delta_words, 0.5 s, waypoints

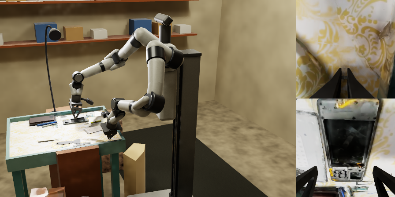R -464 768 1803, -15 99 -6, 36 0 -93, 77. L -216 789 1542, -20 91 36, 89 1 47, 8. Base. Camera 812, 0 34 94, 100 0 0

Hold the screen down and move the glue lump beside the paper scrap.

R left 3 up 3 near 3 tipaway 0 open 1 L down 5 close 7 B500500500
